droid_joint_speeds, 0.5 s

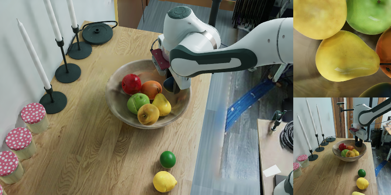R joints -39 1 11 -119 0 121 -13, 490 -257 120, 0 1 -100, 50 -87 -1, 56. Camera 455 521 1087, 10 -59 -80, -99 -16 0

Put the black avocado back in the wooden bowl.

[0.01, 0.09, 0.00, -0.07, -0.01, 0.15, 0.01, 0.14]
